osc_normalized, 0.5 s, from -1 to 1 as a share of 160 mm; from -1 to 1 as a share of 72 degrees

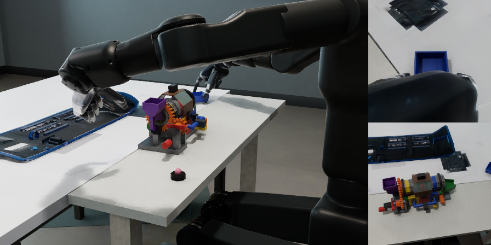R 625 -315 31, 36 52 -78, 82 -57 0, 78, tips -34 72 169, -36 163 177, -33 94 115, -52 95 113, -70 99 108. L 473 333 160, -33 -79 -52, 94 -25 -22, 42, tips 3 86 165, 5 148 178, 14 99 111, 32 102 111, 50 107 111. Camera -226 1169 466, 50 -81 -30, -85 -53 0

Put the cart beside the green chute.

[0.018, 0.027, -0.035, 0.004, -0.001, -0.002, -0.84, 0.000, 0.000, 0.000, 0.000, 0.000, 0.000, 0.000, 0.000, 0.000, 0.000, 0.000, 0.000, 0.000, 0.000, 0.000, 0.000, 0.000, 0.000, 0.000, 0.000, 0.000, 0.08, 0.000, 0.000, 0.000, 0.000, 0.000, 0.000, 0.000, 0.000, 0.000, 0.000, 0.000, 0.000, 0.000, 0.000, 0.000]
